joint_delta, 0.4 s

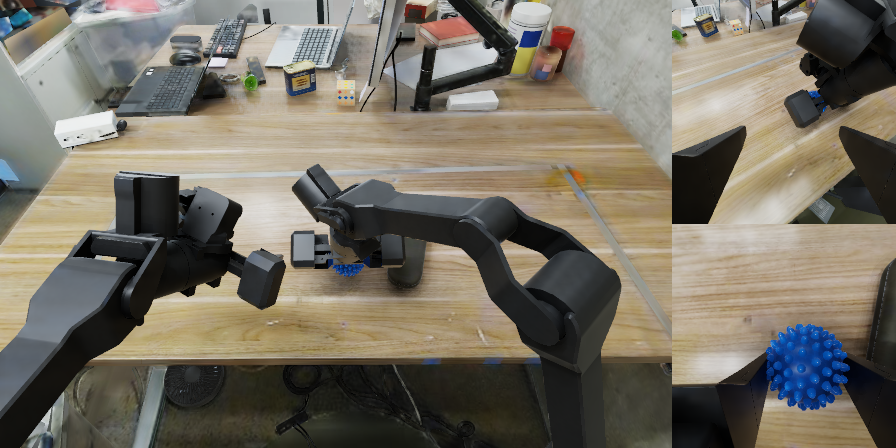R joints 40 117 86 -38 16 36, 387 9 48, 44 1 -90, 1 -100 -1, 51. L joints -10 56 45 -27 18 14, 295 146 194, 68 -43 -59, -53 -85 0, 86. Camera -75 25 632, 69 0 -73, -1 -100 -2

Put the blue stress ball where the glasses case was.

R499514479533498498467
